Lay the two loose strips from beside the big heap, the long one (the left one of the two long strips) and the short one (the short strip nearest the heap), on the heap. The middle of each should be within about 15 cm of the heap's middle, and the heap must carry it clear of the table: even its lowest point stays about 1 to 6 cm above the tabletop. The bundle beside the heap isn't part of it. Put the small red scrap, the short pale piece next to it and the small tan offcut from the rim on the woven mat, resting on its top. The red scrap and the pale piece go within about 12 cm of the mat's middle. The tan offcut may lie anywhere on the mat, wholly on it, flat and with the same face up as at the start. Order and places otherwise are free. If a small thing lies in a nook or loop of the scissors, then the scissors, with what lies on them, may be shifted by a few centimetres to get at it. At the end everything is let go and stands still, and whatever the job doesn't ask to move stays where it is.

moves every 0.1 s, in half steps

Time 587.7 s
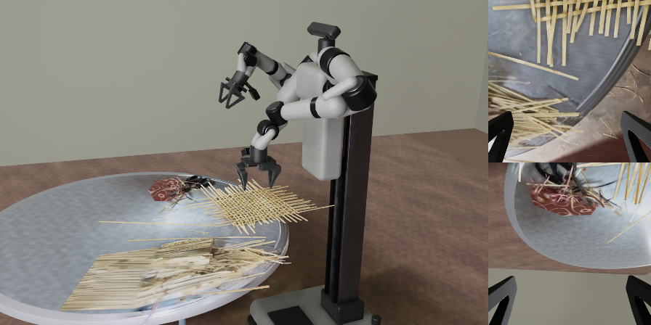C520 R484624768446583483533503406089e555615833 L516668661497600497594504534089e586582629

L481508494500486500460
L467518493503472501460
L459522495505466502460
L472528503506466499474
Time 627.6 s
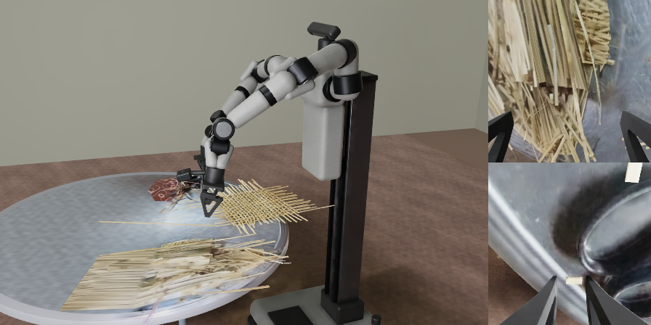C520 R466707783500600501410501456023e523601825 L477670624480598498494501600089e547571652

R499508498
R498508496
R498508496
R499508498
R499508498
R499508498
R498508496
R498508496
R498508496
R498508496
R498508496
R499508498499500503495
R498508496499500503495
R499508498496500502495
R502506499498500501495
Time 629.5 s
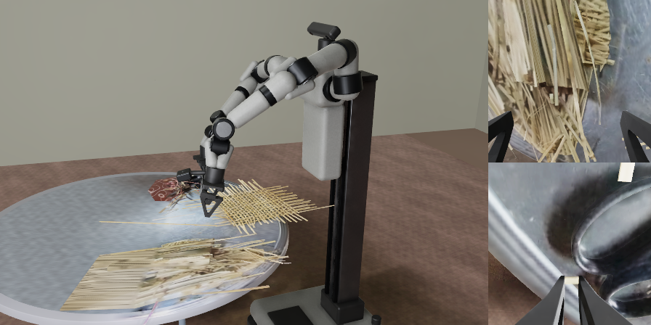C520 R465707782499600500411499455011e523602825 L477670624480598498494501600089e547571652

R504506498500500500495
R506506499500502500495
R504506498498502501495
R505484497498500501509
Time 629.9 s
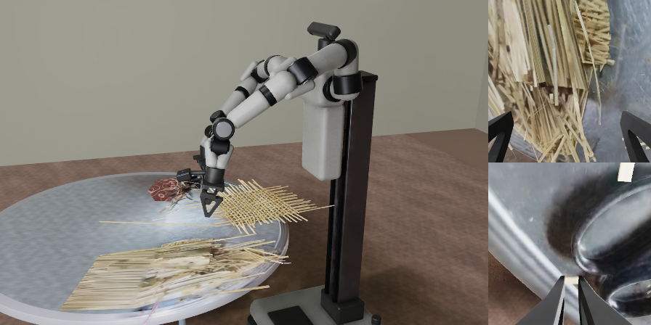C520 R466707782499600500411499455011e523601825 L477670624480598498494501600089e547571652

R505464497
R507436492
R500418487
R493440490
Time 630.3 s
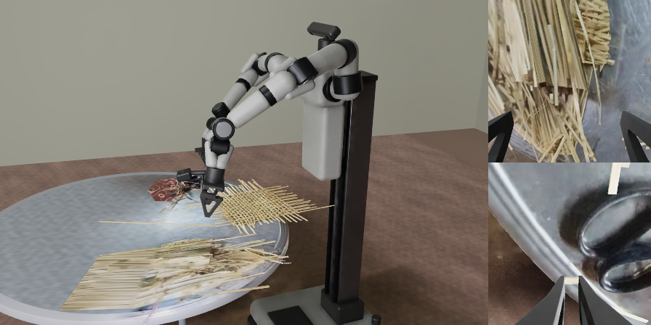C520 R467697780499600499411499455011e524593826 L477670624480598498494501600089e547571652

R495474498
R501496502
hold
hold
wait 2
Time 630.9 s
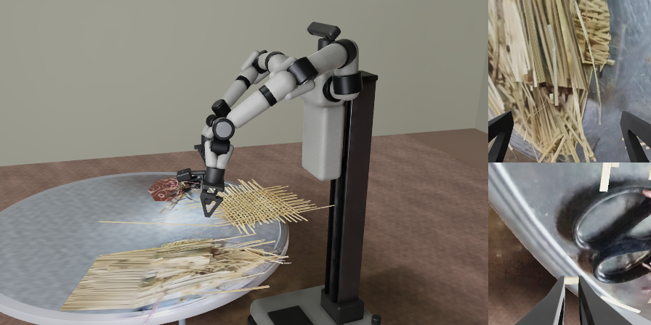C520 R467695780498600500411498455011e524591827 L477670624480598498494501600089e547571652

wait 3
R519500476500494500500
R538500453500488500500
R542500446499486498500
R535498447500484500500
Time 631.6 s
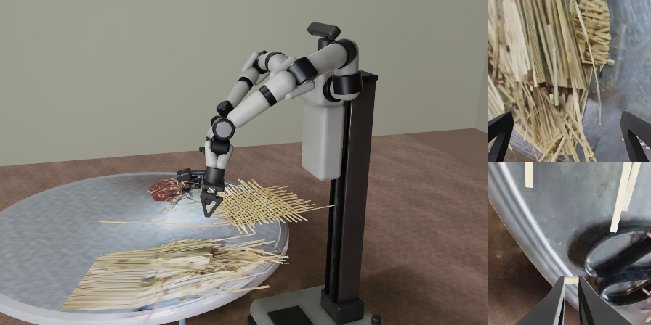C520 R473695774499600500414500450011e524592826 L477670624480598498494501600089e547571652

R536498445501480502500
R548500433497478499500
R531500456497486499500
R529502460500486500500
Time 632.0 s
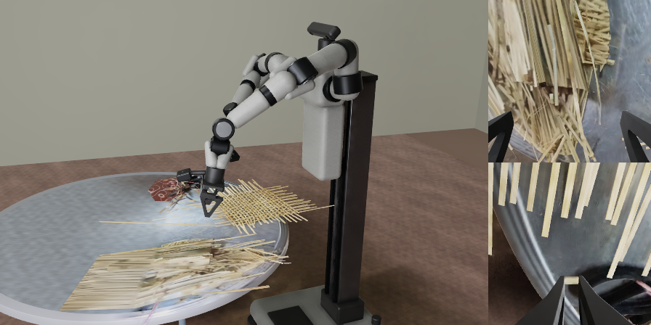C520 R481695764500600499420500441011e524595826 L477670624480598498494501600089e547571652

R533500451501480502500
R551500430497474499500e490518485
R535502454497484499500e490504485
R516494458497486504500
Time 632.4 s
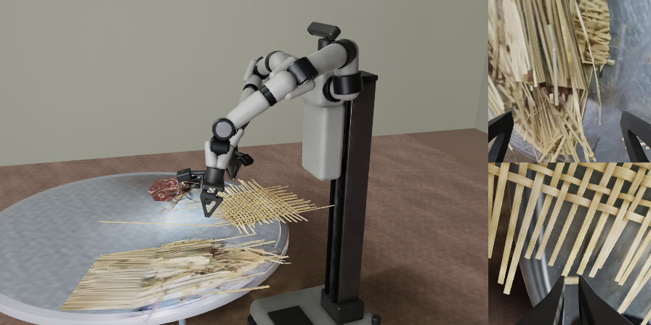C520 R491696755502600500429502430011e523599824 L477670624480598498494501600089e547571652

R501486452498482510500
R539496436499478503500
R535498450497484499500
R526496455498488501500e484510479
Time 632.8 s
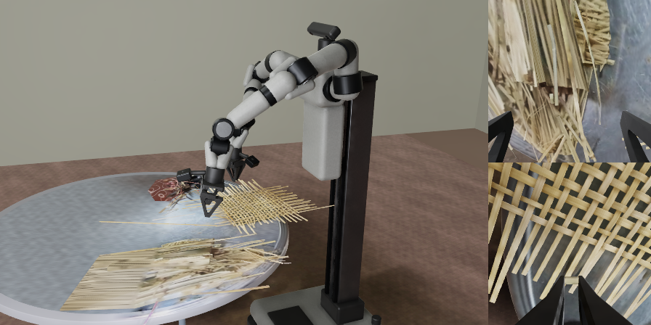C520 R496695746501600500436500423011e521603821 L477670624480598498494501600089e547571652

R531498452499486503500e479512473
R533494442499484503500
R516498444498490505500
R519508451497494504500
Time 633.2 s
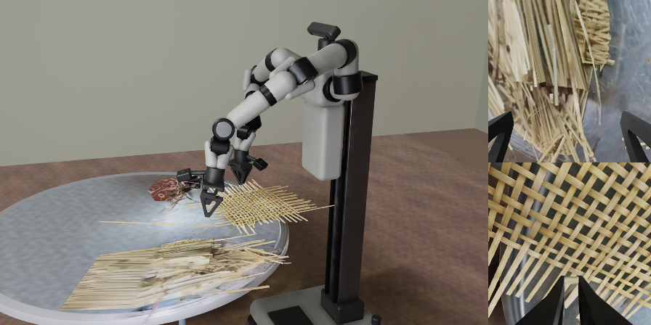C520 R503695737500600500443500418011e518607817 L477670624480598498494501600089e547571652

R526514459
R514522475e484518474
R508526485e485512476
R498522488
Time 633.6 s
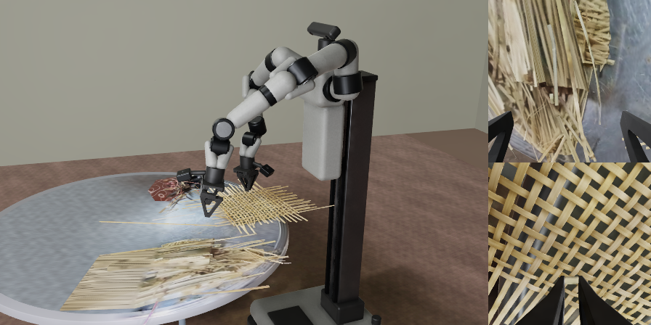C520 R508700733502600501444502417011e516611813 L477670624480598498494501600089e547571652

R491512482
R495510487
R494510492
R497512495
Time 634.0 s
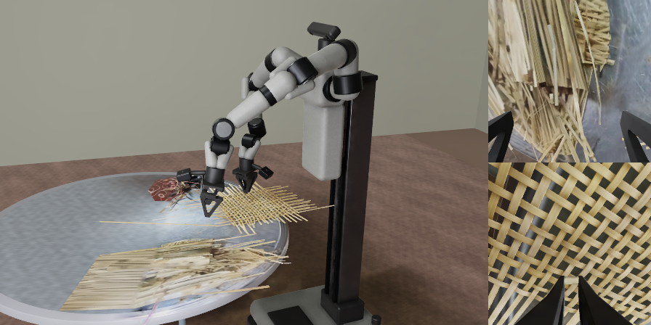C520 R507701732500600500443500418011e516613811 L477670624480598498494501600089e547571652

R495516496
R497516495e492502489
R496514493e492500489
R497506495499498503514
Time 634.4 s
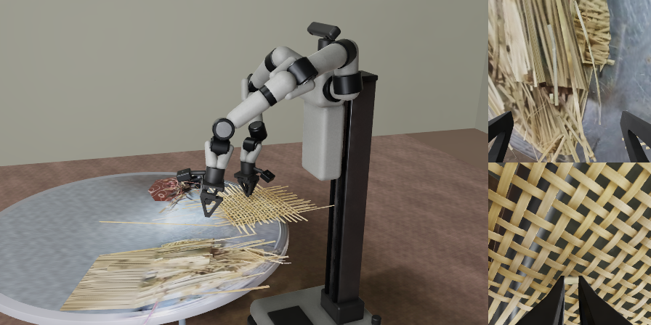C520 R509705732501600501444501417013e515613810 L477670624480598498494501600089e547571652

R486498491497500504512
R489498492497500504507
R490498494
R491498496
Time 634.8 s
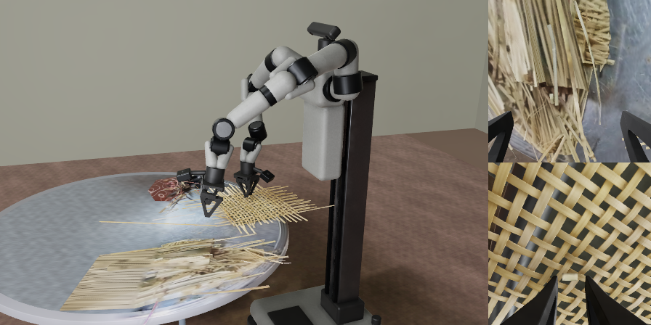C520 R508705732501600500444501417022e515613810 L477670624480598498494501600089e547571652

R490498494
R494500497
R494500497
R496500500
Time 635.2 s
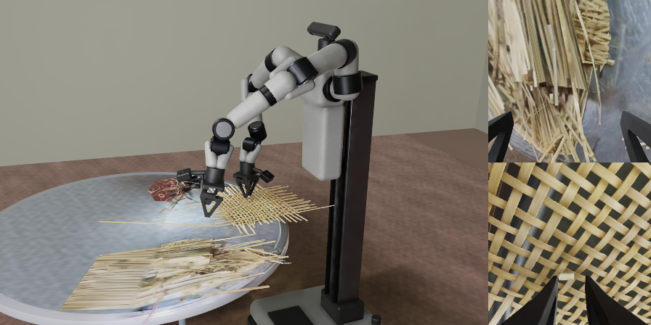C520 R508705731500600500444500417022e515613810 L477670624480598498494501600089e547571652

R497498499
hold
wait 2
R495470503
R489440506
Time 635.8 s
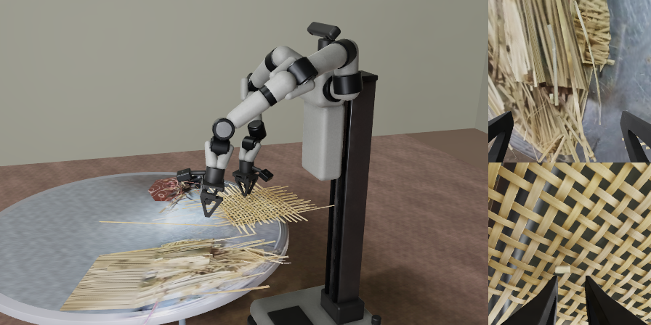C520 R506701731499600499444499417022e515611811 L477670624480598498494501600089e547571652

R463442515502492499495
R442466527502486499495
R436482537504486500495
R439494539504486498500
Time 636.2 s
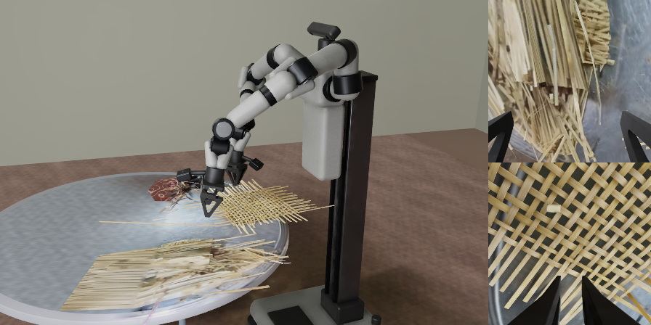C520 R497694734498600499450499413016e514603814 L477670624480598498494501600089e547571652

R438500533501482497500
R430502535500480500500e493472499
R460502523502488499500e495480498
R458498520502488499500
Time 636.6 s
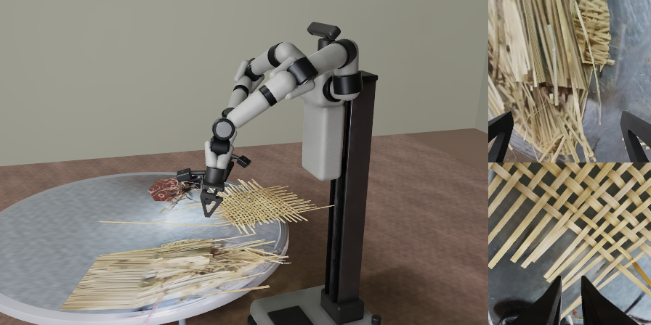C520 R484694741499600500462500408015e513598814 L477670624480598498494501600089e547571652

R452500521499484498500
R428500531500482500500
R458498518499488498500
R462500513499490498500
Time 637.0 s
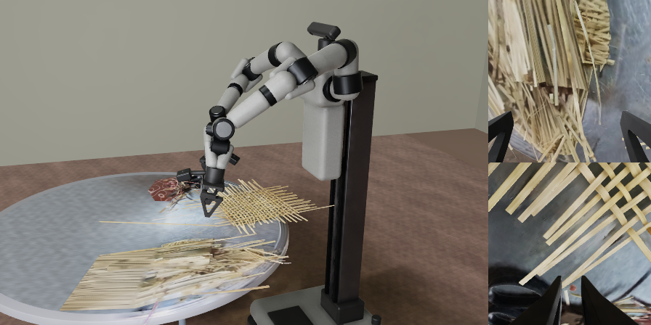C520 R473694746498600501471500404015e512597813 L477670624480598498494501600089e547571652

R457500514498484496500
R440502523499486498500
R441500525500492500500
R450502517499494498500
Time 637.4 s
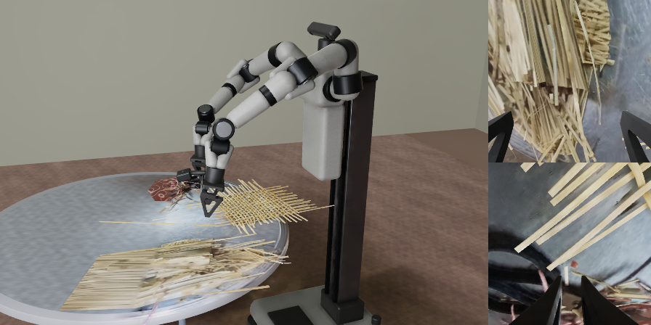C520 R462694751500600500478500402015e510599811 L477670624480598498494501600089e547571652

R459502513
R466510509
R478516505
R484518504
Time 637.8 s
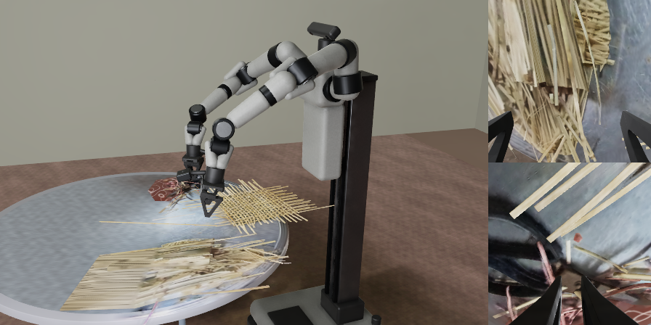C520 R454695753499600500479500402015e508601808 L477670624480598498494501600089e547571652

R490516503
R499516503
R504516498
R504518500
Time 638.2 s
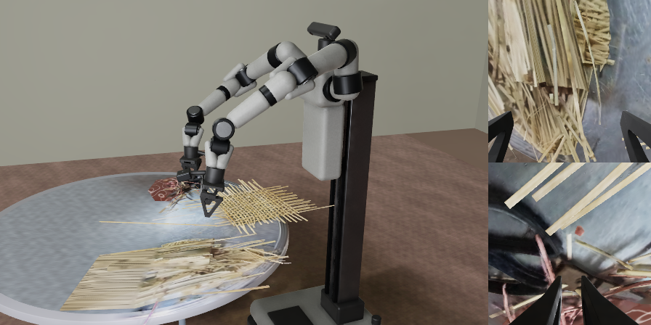C520 R452697754499600500479500402015e507602807 L477670624480598498494501600089e547571652

R504520500
R507520501
R506518499
R506516499
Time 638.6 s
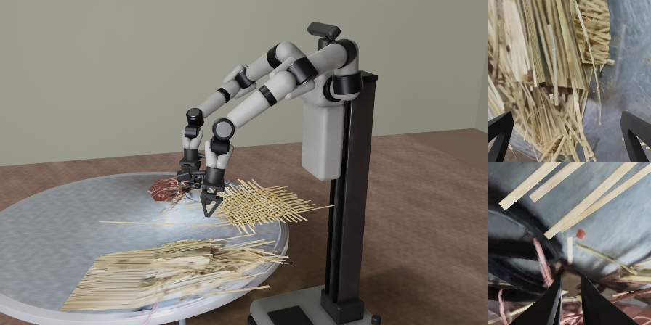C520 R452699754499600500479500402015e507604806 L477670624480598498494501600089e547571652

R506512499
R506508499
R506506499
R507506501
R507506501
R507506501
R504504500
